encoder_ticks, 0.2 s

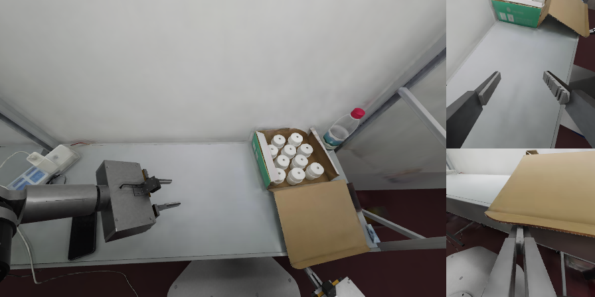R joints -117 87 -144 51 -141 -55 -37, 234 -175 -3, 87 38 -31, 40 -92 -1, 0. L joints -98 -73 138 -110 -27 62 15, 402 190 153, 28 -61 -74, -91 -42 0, 59. Camera 260 78 584, 54 -5 -84, -4 -100 4
720,3038,414,2624,442,1418,1630,0,936,1212,3620,795,1741,2748,2218,59

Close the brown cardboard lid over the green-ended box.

664,3002,413,2759,478,1465,1553,0,936,1212,3620,795,1741,2748,2218,59
